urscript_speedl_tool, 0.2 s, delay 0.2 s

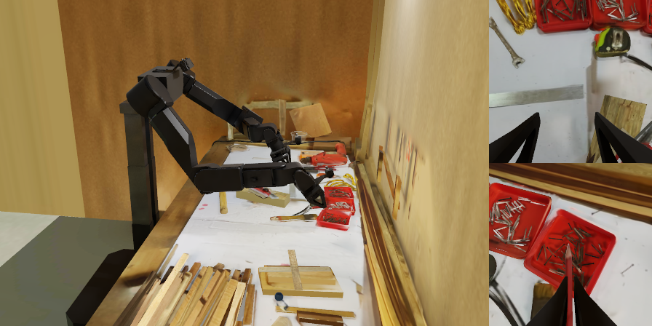R 287 734 1564, 61 79 8, 15 -1 -99, 6. L 180 687 1830, 46 88 -10, -19 -1 -98, 57. Camera 807, 0 34 94, 100 0 0

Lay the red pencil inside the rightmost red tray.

speedl(in_tool([-0.006, -0.002, 0.066, -0.01, 0.02, 0.00]), a=5) # right
rq_move(255) # right
speedl(in_tool([0.000, 0.000, 0.000, 0.00, 0.00, 0.00]), a=5) # left
rq_move(109) # left
